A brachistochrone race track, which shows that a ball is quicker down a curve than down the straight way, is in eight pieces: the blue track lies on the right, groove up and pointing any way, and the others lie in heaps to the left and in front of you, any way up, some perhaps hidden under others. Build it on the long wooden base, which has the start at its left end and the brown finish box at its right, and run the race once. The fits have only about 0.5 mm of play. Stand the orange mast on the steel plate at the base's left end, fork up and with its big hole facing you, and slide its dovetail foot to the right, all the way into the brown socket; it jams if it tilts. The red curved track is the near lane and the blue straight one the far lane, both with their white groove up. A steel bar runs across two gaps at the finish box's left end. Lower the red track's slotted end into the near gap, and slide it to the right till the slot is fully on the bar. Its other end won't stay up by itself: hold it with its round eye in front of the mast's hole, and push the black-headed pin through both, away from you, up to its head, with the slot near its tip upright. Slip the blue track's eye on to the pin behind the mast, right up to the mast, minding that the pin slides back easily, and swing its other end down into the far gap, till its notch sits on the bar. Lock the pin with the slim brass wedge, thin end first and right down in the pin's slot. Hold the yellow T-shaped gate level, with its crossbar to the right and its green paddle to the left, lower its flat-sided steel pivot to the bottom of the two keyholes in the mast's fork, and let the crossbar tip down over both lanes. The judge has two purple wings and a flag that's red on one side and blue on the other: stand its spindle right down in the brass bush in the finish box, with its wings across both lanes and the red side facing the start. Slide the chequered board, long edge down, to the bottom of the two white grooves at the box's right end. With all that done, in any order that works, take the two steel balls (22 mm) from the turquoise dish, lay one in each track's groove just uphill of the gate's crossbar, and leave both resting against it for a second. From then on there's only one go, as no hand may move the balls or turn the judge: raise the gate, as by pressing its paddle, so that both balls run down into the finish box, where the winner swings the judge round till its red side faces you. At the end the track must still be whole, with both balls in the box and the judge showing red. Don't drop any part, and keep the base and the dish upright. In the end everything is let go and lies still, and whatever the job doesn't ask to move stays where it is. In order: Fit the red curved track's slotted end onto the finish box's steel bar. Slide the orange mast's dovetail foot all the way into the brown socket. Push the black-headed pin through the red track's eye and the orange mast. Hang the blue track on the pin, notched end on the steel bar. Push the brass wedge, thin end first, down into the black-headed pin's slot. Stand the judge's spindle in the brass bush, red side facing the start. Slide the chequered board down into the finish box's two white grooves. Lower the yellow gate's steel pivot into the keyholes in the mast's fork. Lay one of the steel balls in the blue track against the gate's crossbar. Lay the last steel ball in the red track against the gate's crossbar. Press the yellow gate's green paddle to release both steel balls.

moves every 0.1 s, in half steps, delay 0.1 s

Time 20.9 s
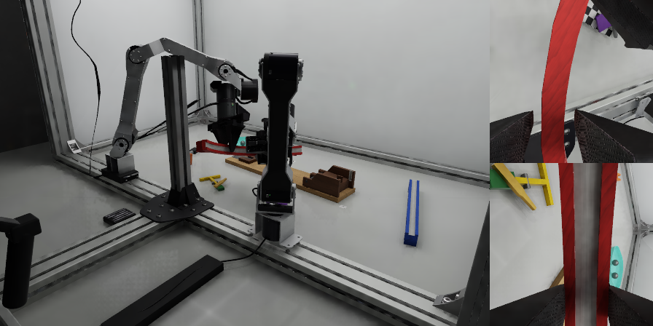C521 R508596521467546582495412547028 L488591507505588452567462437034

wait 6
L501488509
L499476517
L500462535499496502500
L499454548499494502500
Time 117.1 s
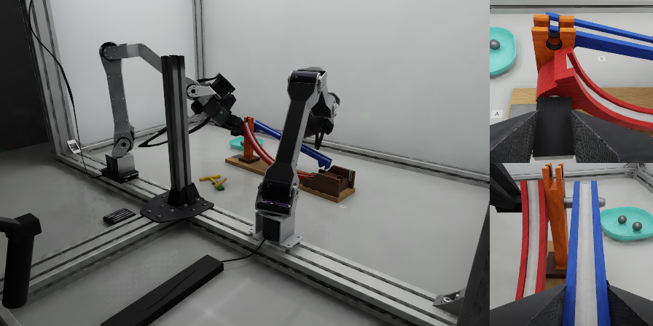C521 R531597559437548561570500572028 L494592565553565554572500430026

R491500490
R491500492
R491500490
R489500489
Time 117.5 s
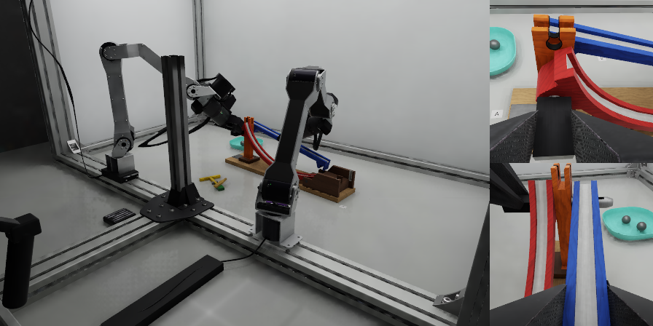C521 R529597557437548561570500572028 L494592565553565554572500430026

R492500492
R495500496
R497502497
R497502497
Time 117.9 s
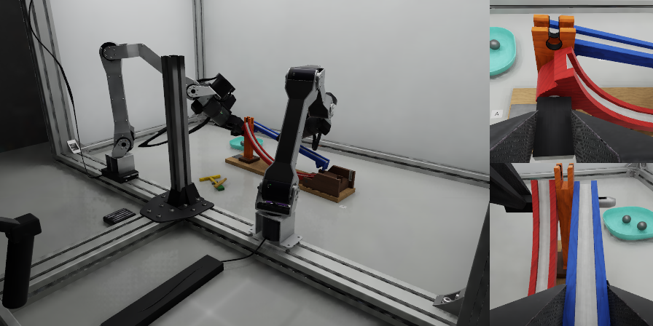C521 R529597557438548562570500571028 L494592565553566554572500430026

R497502497
hold
R500500500
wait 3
R500506500503500503490
R504512502507500505490
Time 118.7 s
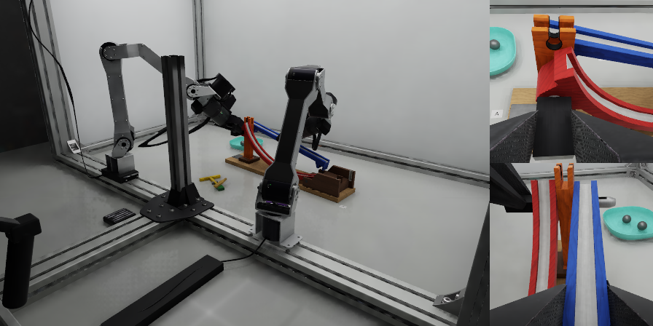C521 R529597557438548562570500571028 L494592565553566554572500430026

R503510499504500506490
R503512499504500506490
R500514500508500508490
R497514501509500510490
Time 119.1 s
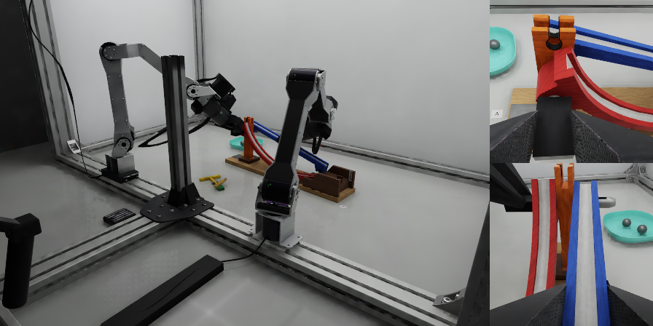C521 R529598557435542564570500571028 L494592565553566554572500430026

R499512502508500508490
R500512500506500507490
R499512502506500507490
R500510500
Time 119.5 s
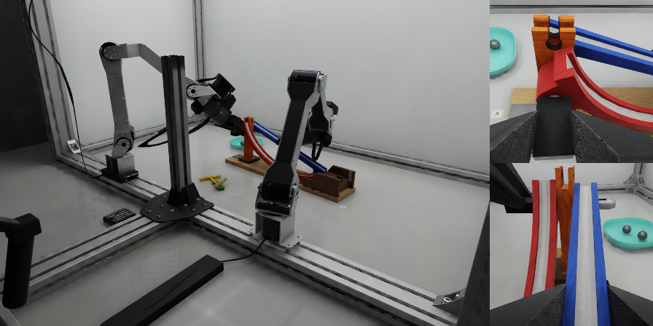C521 R528600557433536565570500571028 L494592565553565554572500430026

R500506500
R502506501
R502506501
R502506501
R500506500
R500506500
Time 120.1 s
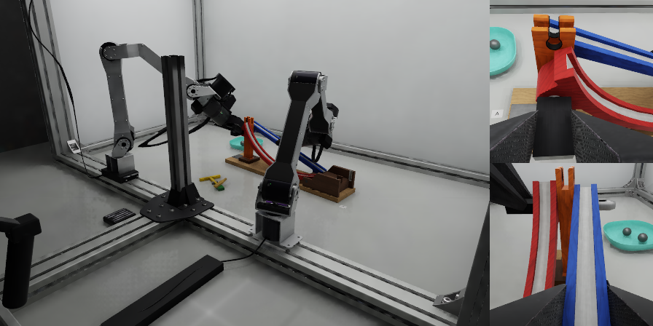C521 R528600557433535565570500572028 L494592565553566554572500430026

R502506501
R502506501
R500500500
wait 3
R502500501500500500522 L500500500500500500522
R502500501500500500522 L500500500500500500522
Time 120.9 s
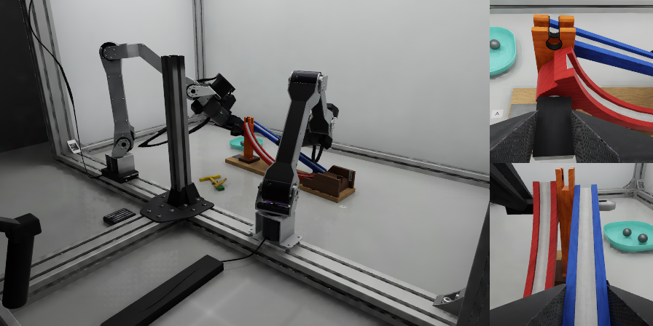C521 R528600557433535565570500572031 L494592565553565554572500430029

R502500501500500500518 L500500500500500500518
R500494500
R500492500
R500496500
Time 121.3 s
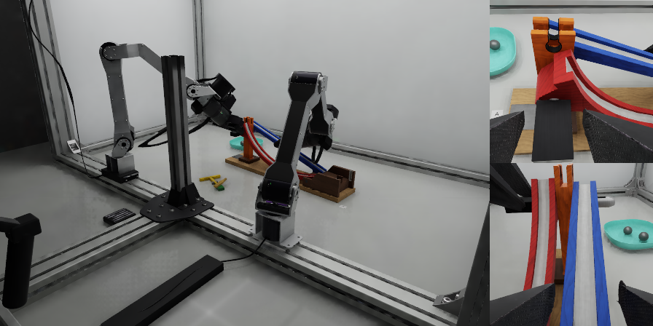C521 R528600557433535565570500572048 L494592565553565554572500430047

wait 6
R506486496 L492494492
R511474494 L485488485
R515458489497502501500 L477470483499500502500
R515448485 L470462485498498504500
R500444489490504502500 L460454507497492503500
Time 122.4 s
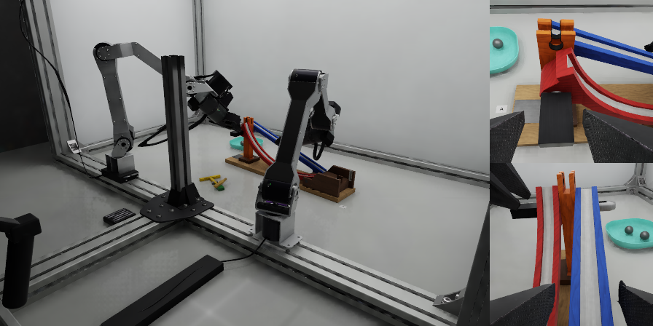C521 R530596554433537564570503571048 L490588562551567554572501430047

R484446496481506505500 L457448525495488502500
R469456502476506505500 L453460545491484505500
R456464507477504503500 L454472552490484504500
R458474506480504502500 L460482548491484505500
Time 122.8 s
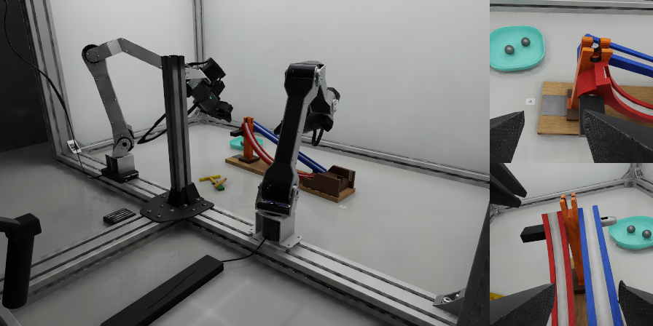C521 R526588554434544561573517566048 L480581570543572555578500438047

R455474503477506503506 L457492545490484502500
R453472497472508503506 L453500545488486503500
R459472500480504502500 L456504536491488505500
R454472496478506501500 L464508528493488501500
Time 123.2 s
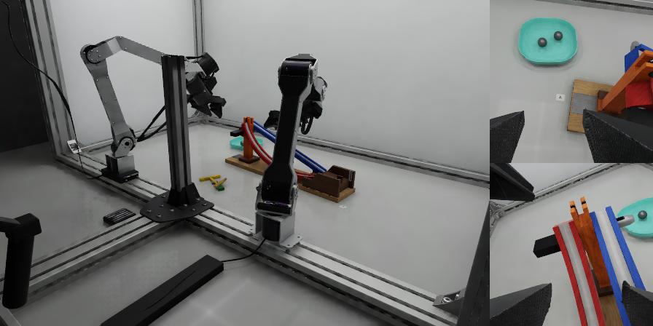C521 R518584553436553555575529559054 L471581579535577554585498447047

R447476491470512500500 L463514526493490501500
R439482485468512499500 L472510519495494502500
R437488484468510497500 L488506502
R439504480467512497500 L500502496
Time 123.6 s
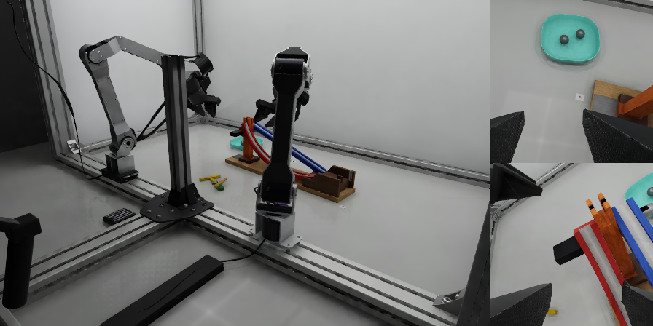C521 R509582551441565548580541543054 L467582583532578553587497452047

R439512480467514497500
R440514477467514495500
R444512474471514492500
R445510470472516490500
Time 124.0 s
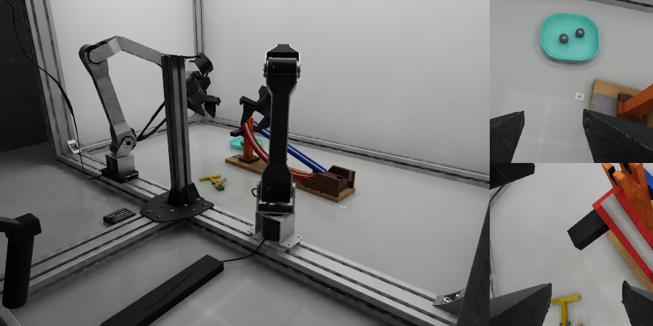C521 R499585546449578537586546522054 L467583582532578553587497451047

R444510468472518490500
R446508464473518486500
R448506463474518485500
R452504460477518483500
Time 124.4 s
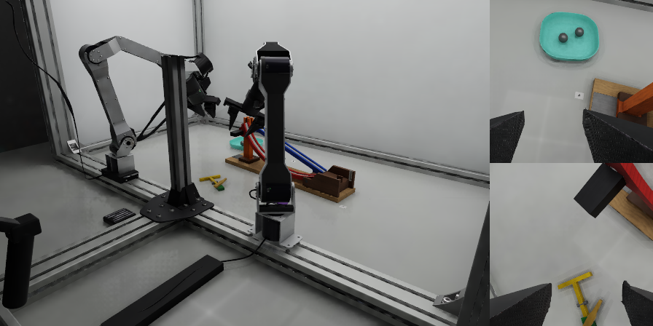C521 R491588539462589526592540499054 L467583582533578553587497451047

R455504459479520482500
R458514456483522480500
R459524454483520478500
R461540453486520477500
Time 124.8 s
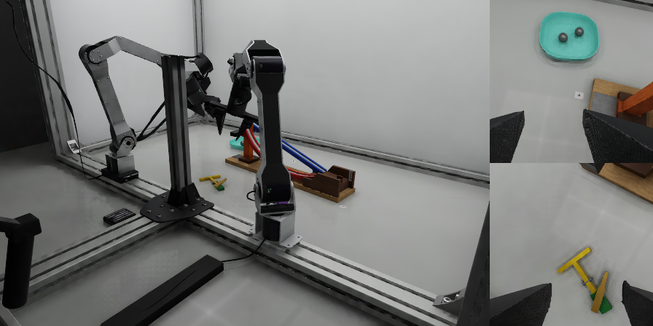C521 R484589532479596520594525478054 L467583582533578553587497451047

R467550455488518477500
R475542467491512485500
R482534475497510488500
R487532479499510487500
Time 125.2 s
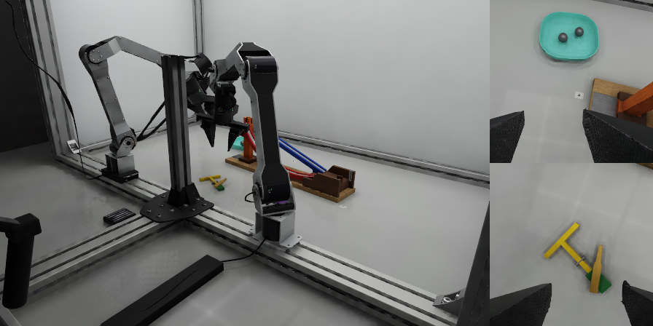C521 R480597525493599516593512466054 L467583582533578553587497451047

R488530477498510488500
R486524483499508491500
R492518488501504494500
R493516491501504494500
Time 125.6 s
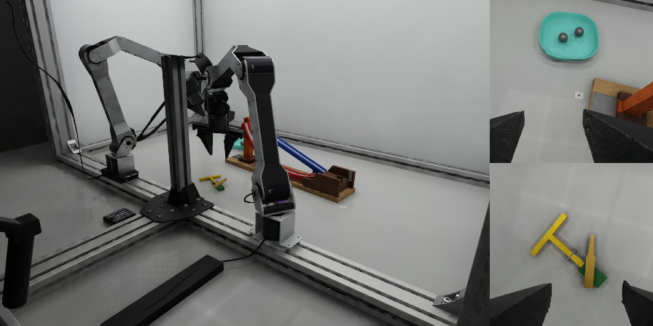C521 R479601521501599515592505461054 L467583582533578553587497451047

R495514491501506494500
R493514491502506494500
R493514491502506494500
R494514489501504494500
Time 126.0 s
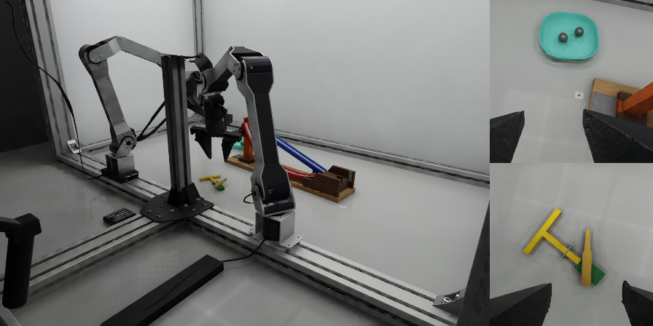C521 R478603519506599515590501457054 L467583582533578553587497451047

R495510496
R496506498
R499504502
hold
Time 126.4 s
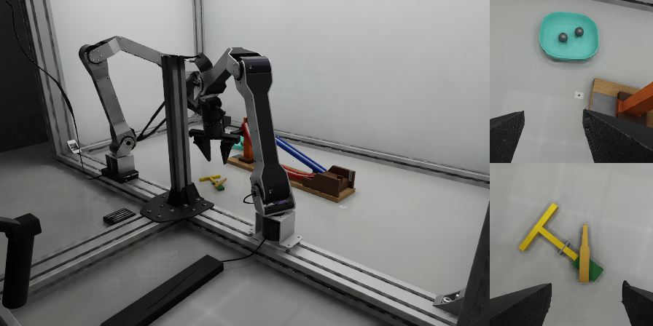C521 R478604518507599515590500457054 L467583582533578553587497451047

hold
R498502504
hold
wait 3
R503514508495500502481
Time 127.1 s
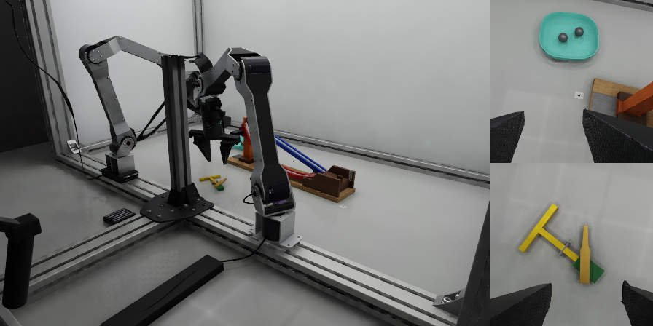C521 R478604518507599515590500457054 L467583582533578553587497451047

R506528516489502506481
R513550521482502507489
R517554522482502507500
R513542514487502505500
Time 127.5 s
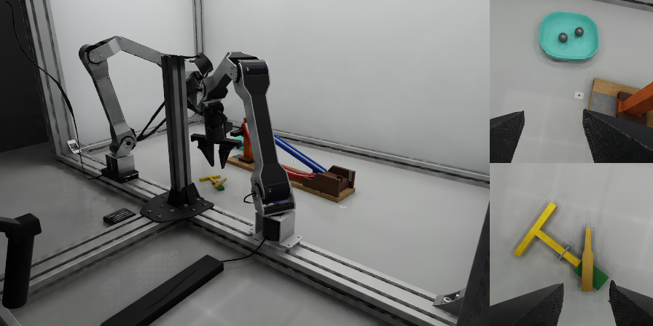C521 R479612521504600507590500456036 L467583582533578553587497451047

R511536511490502504500
R507532509492502503500
R506530511494502504500
R506526507494500504500
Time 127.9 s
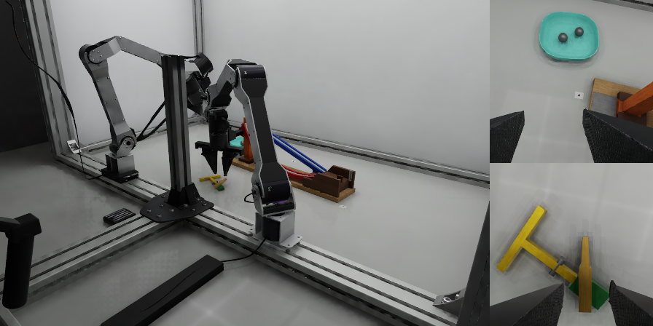C521 R480618523502600501589499455036 L467583582533578553587497451047

R505520504
R504516502
R503516499
R503516499
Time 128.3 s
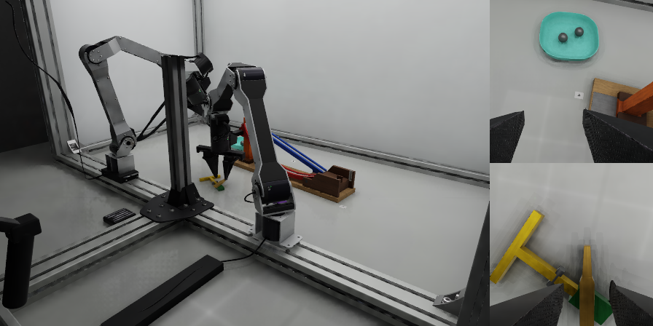C521 R480621524501600501589500455036 L467583582533578553587497451047

R503516497
R503514499
R501508498
R501504498
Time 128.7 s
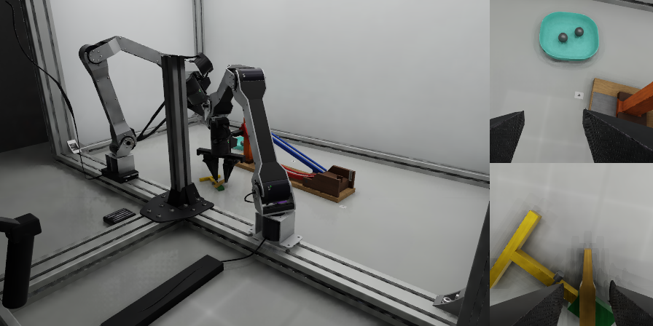C521 R480623524501600501589500455036 L467583582533578553587497451047

hold
hold
hold
hold
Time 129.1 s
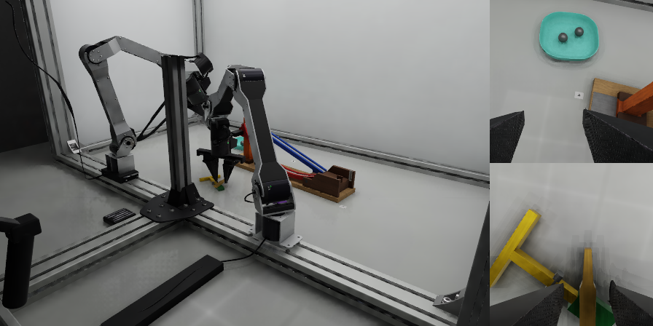C521 R480623524501600501589500455036 L467583582533578553587497451047

hold
hold
hold
R500500500500500500465
R500500500500500500465
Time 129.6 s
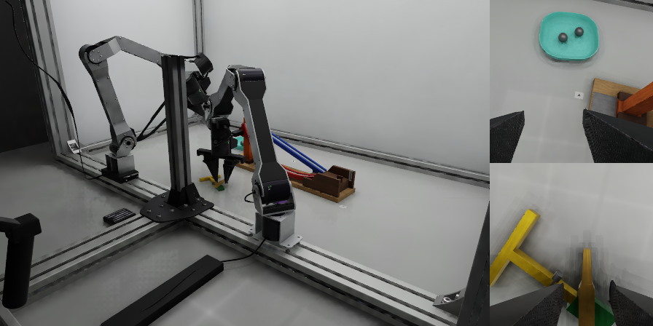C521 R480623524500600500589500455021 L467583582533578553587497451047

R500500500500500500480
R502500501500500500490
R502500501500500500490
R500500500500500500490
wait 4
R500488500
R499474502
R499456502
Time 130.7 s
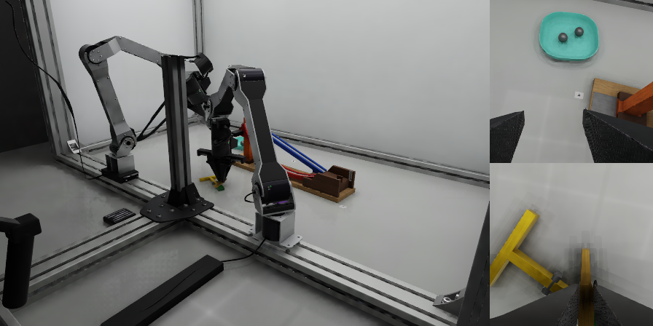C521 R481623523501600499589499455011 L467583582533578553587497451047

R499440506501502503490
R501438509501508507490
R504442510500514511490
R511458515499522517490
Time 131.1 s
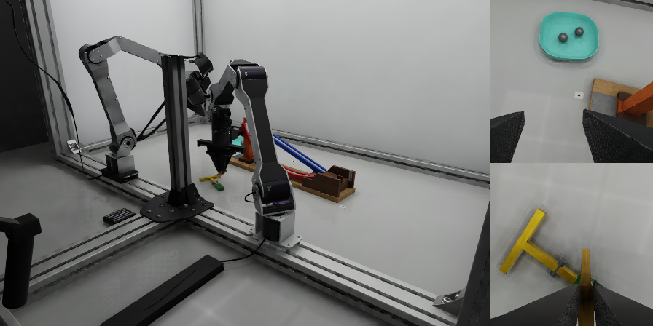C521 R480613524497600498588502452011 L467583582533578553587497451047

R513470521498528521490
R520480524497532523490
R519484526496532524490
R521484526496532524490
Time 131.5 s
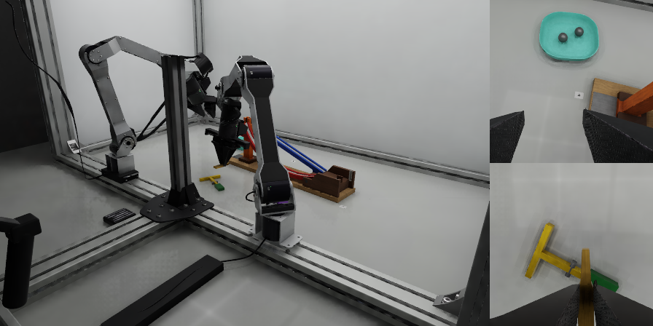C521 R482609527480598497575514436011 L467583582533578553587497451047

R522480529498532525490
R524478530498532525490
R527476529498532525490
R529472530498532525490 L521492487502496494500
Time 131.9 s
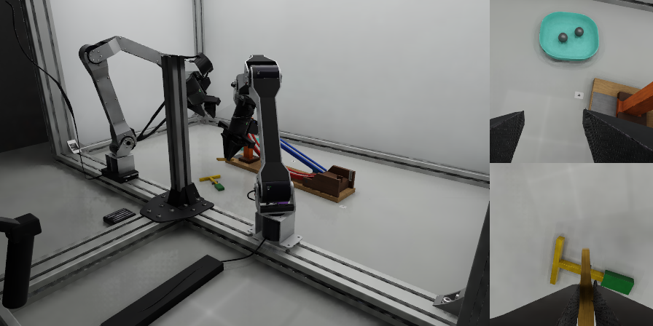C521 R485605532463593501556523421011 L467583582533578553587497451047

R529472530498532525490 L541484474502494490500
R529472528499526523490 L554478464504494486486
R527474524498522521490 L555474463504492484486
R526476522497522518490 L554478460504494484492
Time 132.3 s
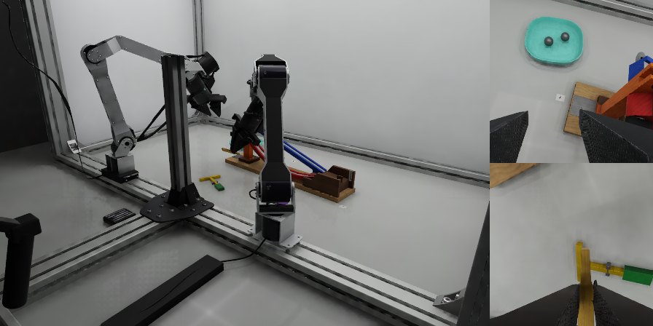C521 R490600537448585507537530412011 L475579575537575555589490455034

R524478519497520516490 L553478457504494484500
R525476517499518517490 L551476452503494482500
R525474517498520519490 L552474450502494479500
R519482512499514513490 L534482471501496487500
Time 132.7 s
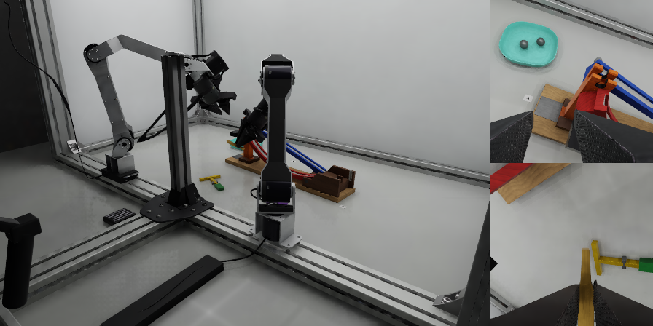C521 R494596540439578512521531407011 L485575565543569558589479459034

R521482513500512511490 L531484468501498487500
R522476516500516515490 L535478454502494481500
R529472519498518519490 L544474438500496478500
R523480512500512511490 L528484464499498487500
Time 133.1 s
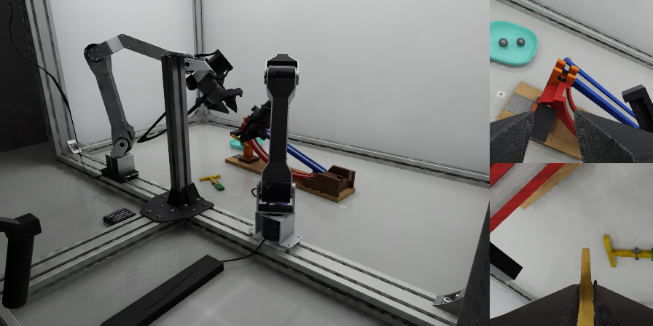C521 R497592543433572518509532406011 L491571556549564559587469461034

R526478511499514513490 L526484463499498487500
R526472511498516519490 L529478453498494480500
R529472513499516517490 L532478444498498480500
R525480513500512511490 L520484467499498487500
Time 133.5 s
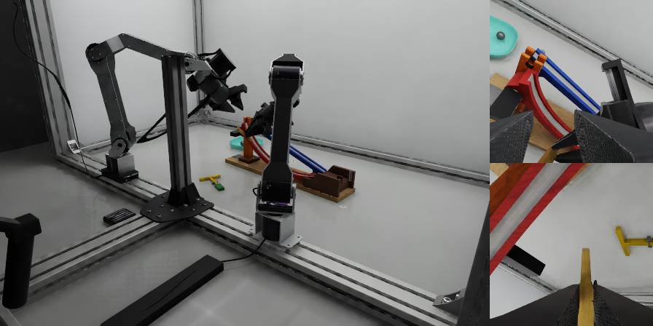C521 R502588545428565523497531405011 L496568547555560558583459463034

R523478512502512512490 L515488474500498489500
R524474510500512515490 L513488475498498488500
R527476509501512513490 L514488473498498490500
R525480508500510511490 L510490481499498491500
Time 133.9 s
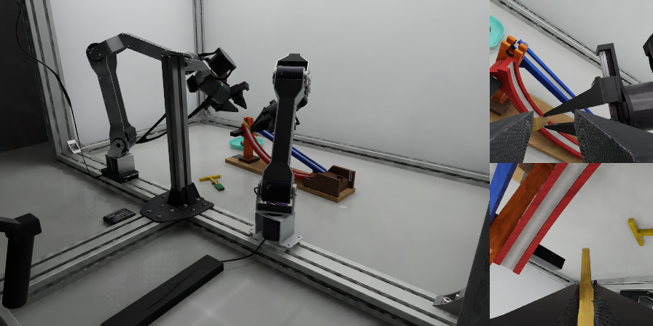C521 R506584546424558529487530406011 L498566541559557558581453465034

R516484504499506508490 L510494487
R514486504499506506490 L506498496
R512488503499506506490
R512488503499506506490 L502498501
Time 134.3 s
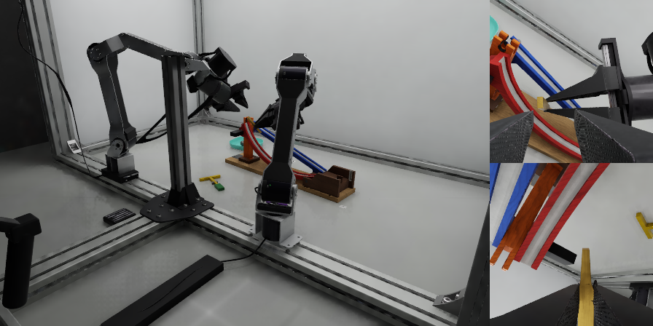C521 R508582547423555532483530406012 L499566540560556558580452464034

R514486504499506508490
R514486504499506508490
R510490502500504504490
R504494502
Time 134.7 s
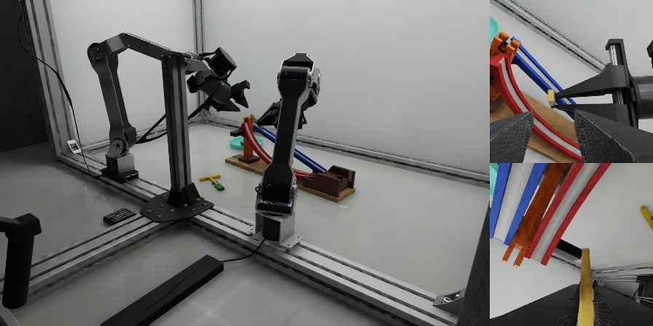C521 R510580548421552534479529407012 L499566540560555558580451464034

hold
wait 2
L507510509
L514520519499498497500
L519528528
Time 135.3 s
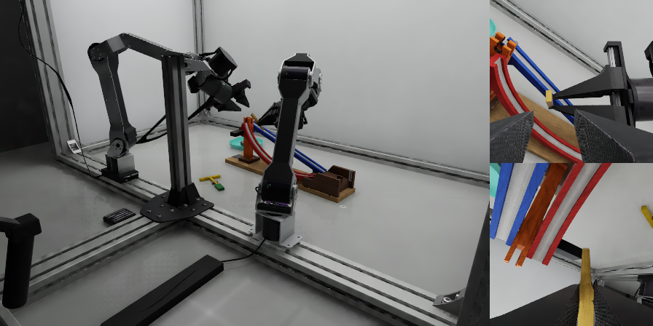C521 R510580548421551534478528407012 L501566541561553559579449466034

L518534525
L515526522
L513522516
L512516514500502500500
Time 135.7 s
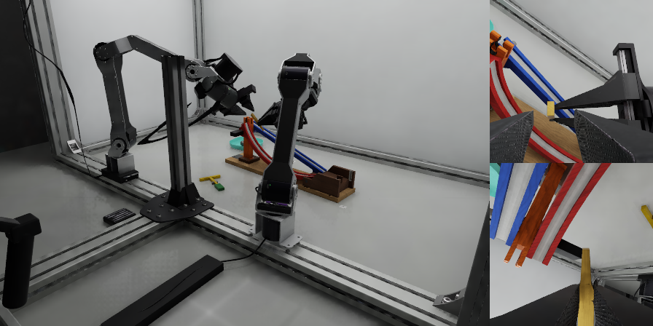C521 R510580548421551534478528407012 L504570545560554559579449466034

L509516510
L506516511
L503514508
L503512508
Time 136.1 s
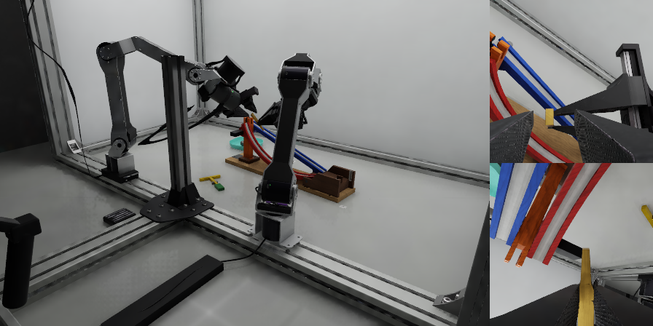C521 R510580548421551534478528407012 L506572547561553559578448466034

L508510508
L509510508
L505508504
hold
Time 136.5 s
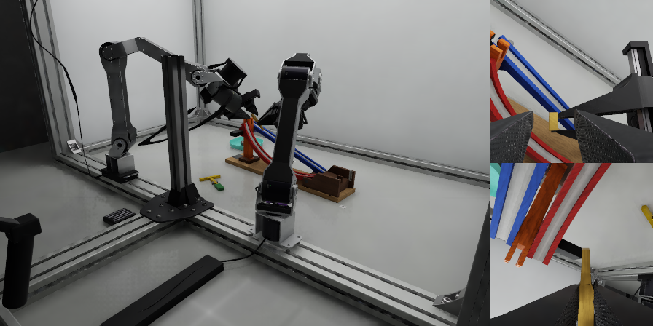C521 R510580548421551534478528407012 L507574548560554559579449466034

L502500501500502500467
L500500500500502500467
L499502502499500502482
hold
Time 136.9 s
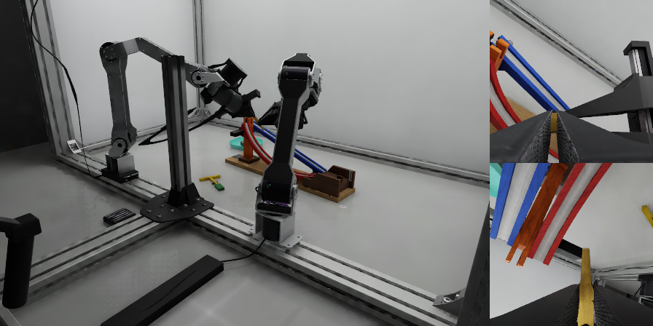C521 R511580548421551534478528407012 L507574548560554559579449465006

hold
hold
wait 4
R500502500500500500522
R500502500500500500522
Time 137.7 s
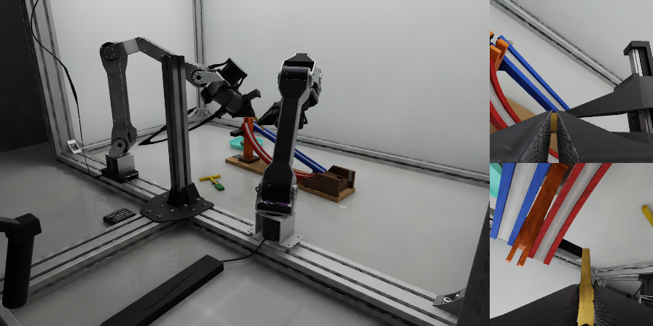C521 R511580548421551534478528407016 L507574548560554559579449465006

R500500500500500500517
hold
hold
hold
